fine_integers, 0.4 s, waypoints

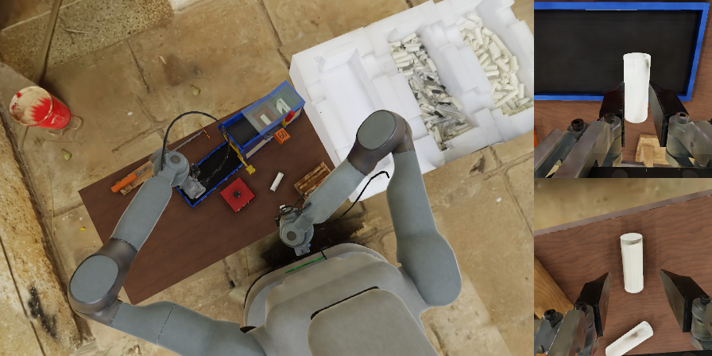R 233 -4 215, 16 -1 -99, 6 100 0, 44. L 474 254 257, -1 0 -100, -33 94 1, 19. Camera 275 58 1493, 8 -4 -100, -38 -92 0
23281,-397,21505,957,29812,-28,4353,47361,25356,25660,5239,-30901,-77,1883

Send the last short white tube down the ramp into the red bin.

23680,-397,18751,973,29817,-70,3978,48101,22713,30537,5111,-30990,-85,0
